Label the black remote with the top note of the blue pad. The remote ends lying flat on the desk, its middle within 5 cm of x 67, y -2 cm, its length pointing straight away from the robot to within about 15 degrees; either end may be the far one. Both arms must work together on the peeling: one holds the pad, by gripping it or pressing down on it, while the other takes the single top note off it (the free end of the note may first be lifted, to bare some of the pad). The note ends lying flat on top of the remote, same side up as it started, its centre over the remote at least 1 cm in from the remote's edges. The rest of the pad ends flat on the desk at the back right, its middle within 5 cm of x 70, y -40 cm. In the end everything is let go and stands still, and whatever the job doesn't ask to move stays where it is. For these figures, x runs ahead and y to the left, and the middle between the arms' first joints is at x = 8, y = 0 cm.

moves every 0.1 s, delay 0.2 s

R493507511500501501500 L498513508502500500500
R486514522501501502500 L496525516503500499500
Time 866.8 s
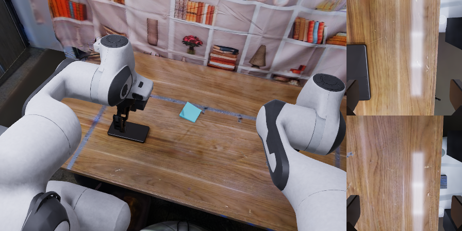C553 R584715370498600499468499405085e550629257 L463716405500600499471499404085e429630293

R479521532501502503500 L494538523504499499500
R479522529500502504500 L492538520
R478526532499503505500 L489543522502499500500
R478526534499503505500 L488545525503500500500
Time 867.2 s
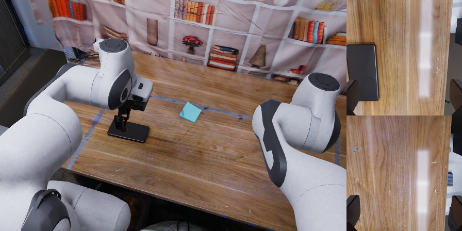C553 R582716375498600502468502405085e550628260 L464720409502600504472504404085e430629294

R477526538500504505500 L486548528504500501500
R480522533499503505500 L487541523
R479522534499503505500 L487542523502501501500
R478523536499504505500 L487543525502502501500
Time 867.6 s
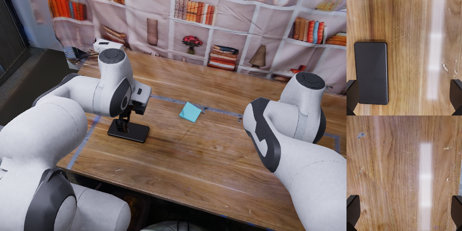C553 R576723383495600504467502406085e553625269 L463730416504600509474510404085e432626302

R476525539500504505500 L486547528503501501500
R479522533500503504500 L486542522502501501500
R479523534499503505500 L486544523502501501500
R478524535500504505500 L487545524503501501500
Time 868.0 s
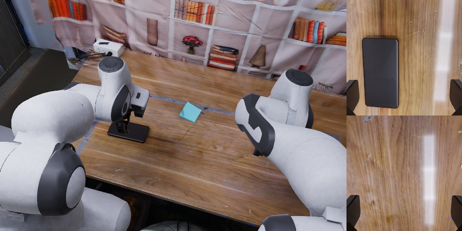C553 R571728392492600505465502406085e556623279 L461740423505599514475515404085e435623312

R476525539500504505500 L487548526504501501500
R479522533500503505500 L488543521
R478524534499503505500 L488545521502501500500
R477525536500504505500 L489546524502501500500
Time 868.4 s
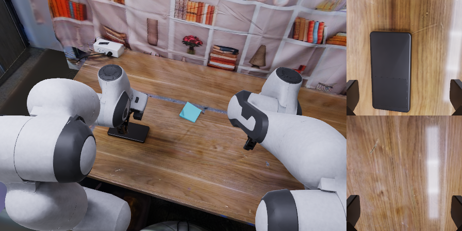C553 R565734401489599507463502407085e558622289 L459750429505598519476520405085e438622326

R476526539500504505500 L490548528503501499500
R479523533500503504500 L493542525
R478525535500503505500 L496532519
R477526537500504505500 L498521513
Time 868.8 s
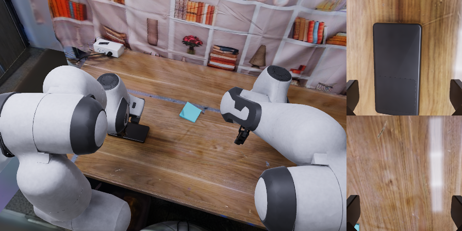C553 R560739410486599508461502408085e559622300 L457760435507597523476524406085e441623339

R475527540500504505500 L499511509
R479523533500504505500 L499506506
R478525535500504505500 L499505504
R477526536500504505500 L499506502
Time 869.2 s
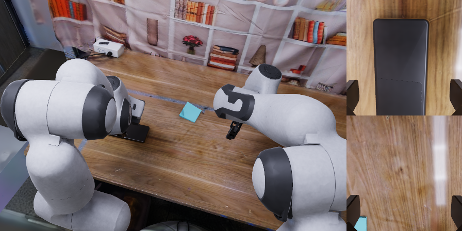C553 R554745419483598510459502409085e560624311 L456765438506597523475523406085e444624348

R475527540500504505500 L499506502
R478523533500503505500 L499505501
R478525535500503505500 L500504501
R477526536501504505500
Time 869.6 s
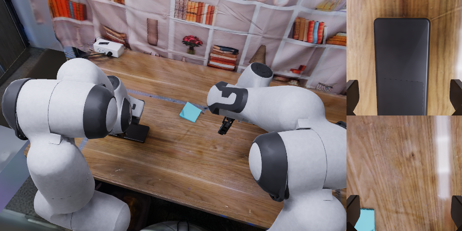C553 R549751428480597511458502409085e561628321 L456766438506597522475523406085e444625348

R475528540501504505500
R479524533501504504500
R478525534500504505500 L500498500
R477526536501504505500 L500498500
